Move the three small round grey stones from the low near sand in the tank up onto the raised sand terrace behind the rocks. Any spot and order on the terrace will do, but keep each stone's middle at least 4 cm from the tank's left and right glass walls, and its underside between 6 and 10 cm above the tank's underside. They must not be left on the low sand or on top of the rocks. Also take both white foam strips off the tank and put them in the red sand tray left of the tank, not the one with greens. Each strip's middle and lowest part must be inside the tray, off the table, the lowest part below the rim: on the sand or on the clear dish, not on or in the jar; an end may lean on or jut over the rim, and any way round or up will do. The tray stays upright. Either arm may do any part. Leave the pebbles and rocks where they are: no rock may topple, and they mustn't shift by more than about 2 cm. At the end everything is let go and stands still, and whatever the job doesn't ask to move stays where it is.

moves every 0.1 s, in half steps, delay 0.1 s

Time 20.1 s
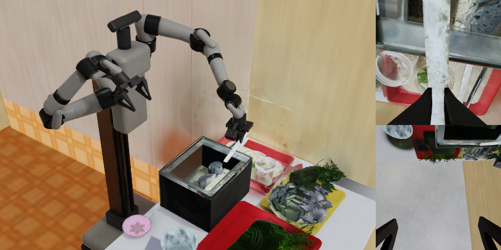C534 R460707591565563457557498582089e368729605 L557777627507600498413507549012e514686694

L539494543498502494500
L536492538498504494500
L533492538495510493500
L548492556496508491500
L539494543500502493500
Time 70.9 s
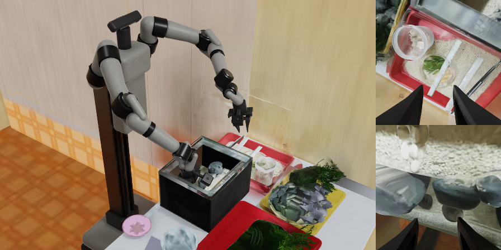C534 R503815596513596523454526415043e442710595 L561768633520597487404522519033e521695712

R481544501486514512500e521514517
R490532500493514507500
R499520498497514502500
R497518499498510501495
R497520502499504503495
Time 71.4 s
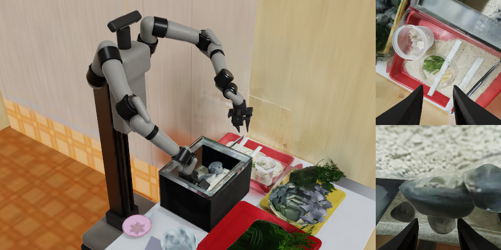C534 R500824597508599515444517419042e445713598 L561768633520597487404522519033e521695712

R497516499499500503492
R498508501498498501492
R497504499498498501492
R496504501498498501492
R496504501498498501492
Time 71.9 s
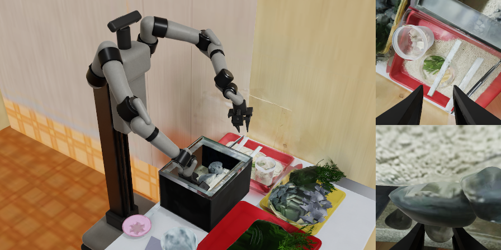C534 R500826597508599515442517420028e446715598 L561768633520597487404522519033e521695712

R496504501498498501492
R494504499498498501495
R494504499498498501495
R492490503502492503506
R491476508505484504500
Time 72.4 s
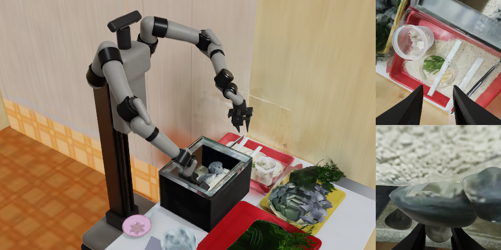C534 R500826597507599515443516420026e446715598 L561768633520597487404522519033e521695712

R497462507508474504500e515464507
R509450499506470501500e520456511
R521452488497468499500
R528458488492468498500
R513478494494480502500
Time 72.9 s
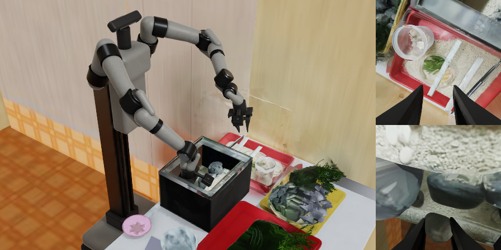C534 R502817597503598518462518409026e449708600 L561768633520597487404522519033e521695712

R502494499498494501500
R495500496
R493502497
R492502498
R492502498
R496500498
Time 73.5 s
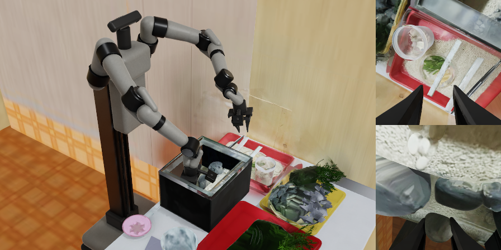C534 R504815596502599516468516407026e451706601 L561768633520597487404522519033e521695712

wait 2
R507490493494486502500
R515482487485470503500
R525476487481464501500
R532476493482466498500
R524482489482466498500
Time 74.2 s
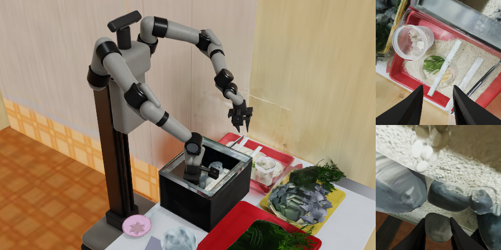C534 R505812593498600506485506401026e453704603 L561768633520597487404522519033e521695712

R521484488483464497500
R528486491485464496500
R534488489485464493500
R539492490488462489500
R539494493492462488500
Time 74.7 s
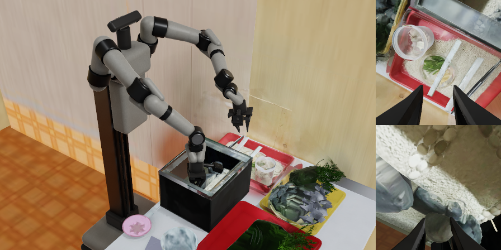C534 R510809587501600491515490402026e456700606 L561768633520597487404522519033e521695712

R539498493495462489500
R542500493497462488500
R542504493498464487500
R542506491498464487500
R538510488498468487500
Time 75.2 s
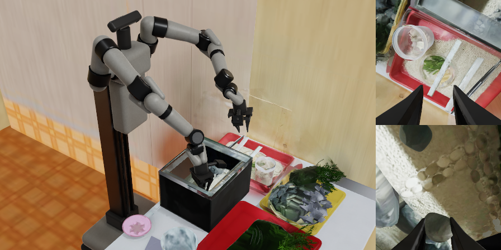C534 R519810583515598489545483412026e456699607 L561768633520597487404522519033e521695712

R535516491499472488500
R526518499500478493500
R520516501500484493500
R515508507501492494515
R506504505502498499515
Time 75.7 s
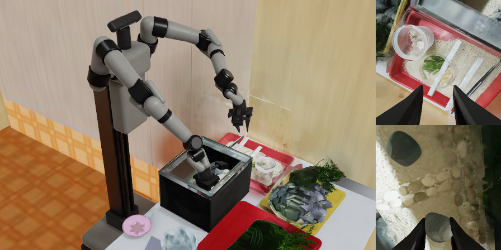C534 R525813580525597492560478423028e456702607 L561768633520597487404522519033e521695712

R506502505500498500510
R508500504
R507500507
R506500505
R502490506494492499500
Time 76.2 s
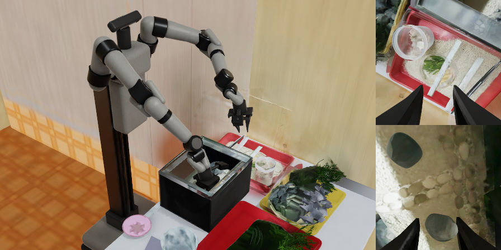C534 R525813580525597492560478423040e457702607 L561768633520597487404522519033e521695712

R499478506487486499500
R498460508491486501500
R499444503497492502500
R498460494
R494484492
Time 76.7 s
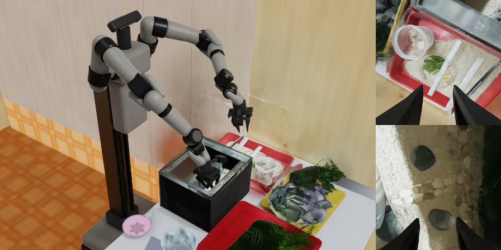C534 R526806583525596490568475430040e456696608 L561768633520597487404522519033e521695712

R492502498
R491504501
R493504500
R493504500
R494502499
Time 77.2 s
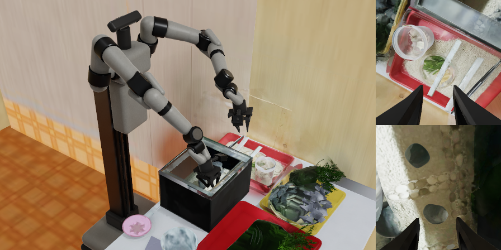C534 R526805582525596489568475431040e456695608 L561768633520597487404522519033e521695712

R494502499
hold
hold
hold
R488502511509514506500
R475502520517526510500
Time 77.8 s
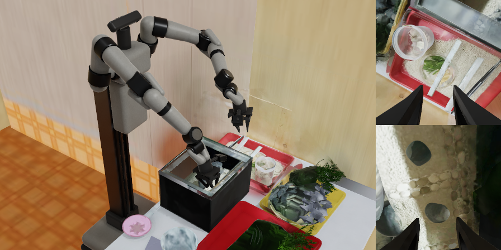C534 R524805582523597490566477429040e455695607 L561768633520597487404522519033e521695712

R474502525518530509496
R476500526520530508500
R474500525521530510495
R471502525522530511500
R470508528522530511500
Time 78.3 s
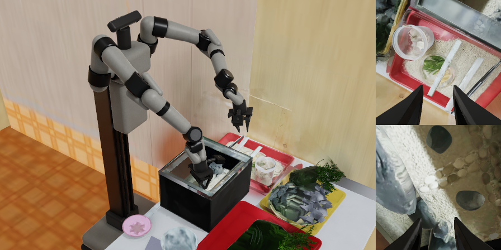C534 R516806588512599503546497411035e454695606 L561768633520597487404522519033e521695712

R472512529524528510500
R475518527526528509495
R477522523526528506495
R485522517521526502500
R487520509517522500500
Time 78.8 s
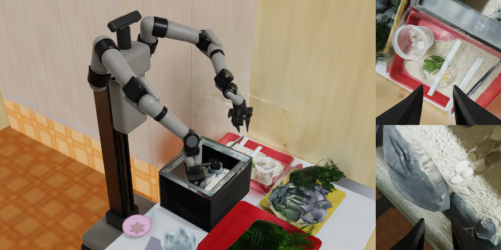C534 R508811597506597523522521405029e452698603 L561768633520597487404522519033e521695712

R495516506513518498500
R498512501509514499500
R503508501506508498500
R506506501503506498500
R505506504502506496500
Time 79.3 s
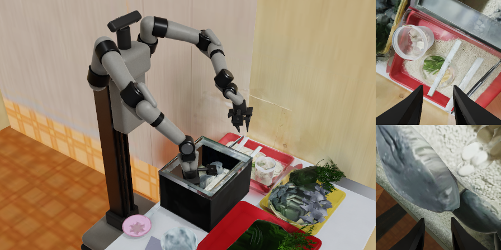C534 R505815599508595532511531406029e450702601 L561768633520597487404522519033e521695712

R506506501502504496500
R506506501499504496500
R508506504501504494500
R508504502
R511502498
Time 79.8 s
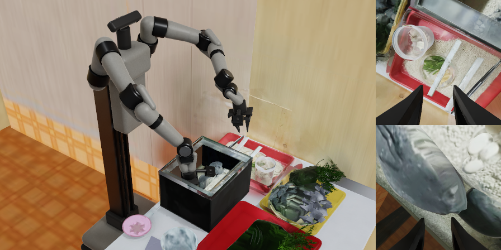C534 R504817601509594534508534406029e449703600 L561768633520597487404522519033e521695712

R512498497
R512496497
R512496497
R512496497
R509498496
R505500497
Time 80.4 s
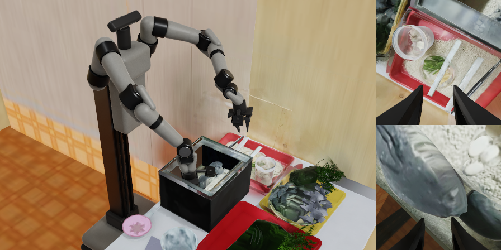C534 R505817601510593534508534406029e449704600 L561768633520597487404522519033e521695712

hold
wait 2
R507482488505508507500
R511464478510516515500
R507488500510512508500
R505520528505502494500
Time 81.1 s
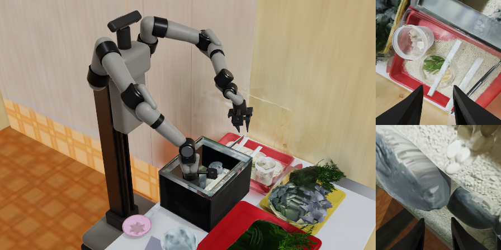C534 R506814597509593536500536407029e450704601 L561768633520597487404522519033e521695712

R493546543500496490500
R488552535495496489500
R488542518494502492500
R487534513499504496500
R492526510502502499495
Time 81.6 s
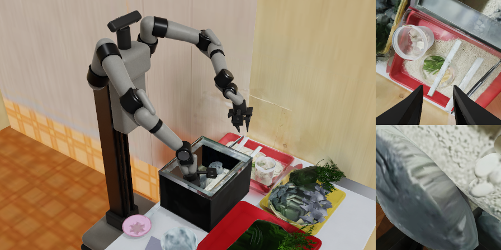C534 R508822604518592534504534406029e449708600 L561768633520597487404522519033e521695712

R494522509502500499495
R497514507500500500492
R498508504500500500493
R498504501499500503492
R498504501499498503492
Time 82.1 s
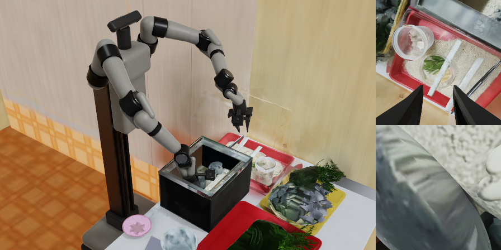C534 R507825605519592535503535406018e448711600 L561768633520597487404522519033e521695712

R496504501501498502495
R497504502500500500495
R497504499500500500506
R493492497503502505500
R491482494507506507500
R488468489511510512500
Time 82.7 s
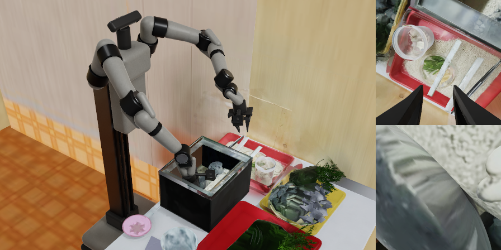C534 R507825606518592535502535406018e449710600 L561768633520597487404522519033e521695712

R492456481512514511500
R499450477510516510500
R498452479510514510500
R500470490506508505500
R499488496
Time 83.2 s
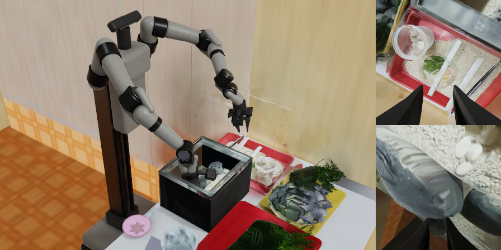C534 R506815602514591540489542410018e448705599 L561768633520597487404522519033e521695712

R496498501
R494500502
R494500502
R494500502
hold
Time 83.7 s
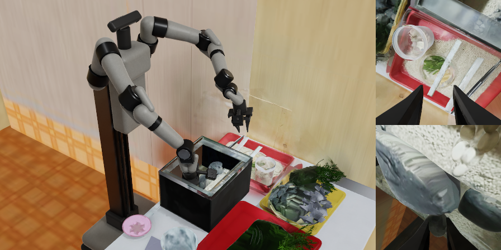C534 R506814601514590540488542410018e448704599 L561768633520597487404522519033e521695712

hold
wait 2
R507472500504502502500
R517446500507504503500
R552434501496500491500
R577434506486494480500
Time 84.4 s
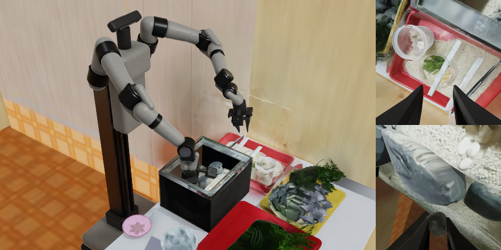C534 R507809602513589543485545412018e449702600 L561768633520597487404522519033e521695712

R581462512483496478500
R584484510481500476500
R568496514485500481500
R563510517486502480500
R571518515484508477500
